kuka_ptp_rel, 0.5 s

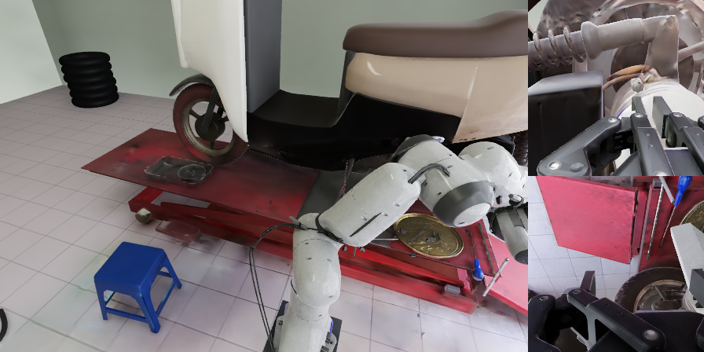R joints -3 -63 -7 -160 -3 125 -7, 348 -382 397, 49 1 -87, 0 100 2, 89. L joints -73 33 21 -102 109 122 129, 586 -202 290, 100 -2 -1, 0 4 -100, 16. Camera -527 258 900, 78 31 -54, 37 -93 0

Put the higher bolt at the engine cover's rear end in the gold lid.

L: PTP_REL {A1 -0.10, A2 -0.05, A3 0.13, A4 -0.11, A5 -0.06, A6 0.07, A7 -0.09}
L: GRIP(15.9)
